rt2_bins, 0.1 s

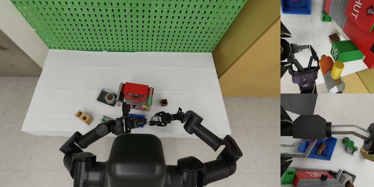R 352 -137 146, 1 72 -70, 97 16 19, 56. L 318 -32 257, 37 -67 -64, -18 -73 66, 44. Camera 70 -6 1249, 42 0 -91, 5 -100 2

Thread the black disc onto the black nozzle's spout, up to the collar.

0 128 128 128 128 128 128 219 128 127 127 128 128 128 255
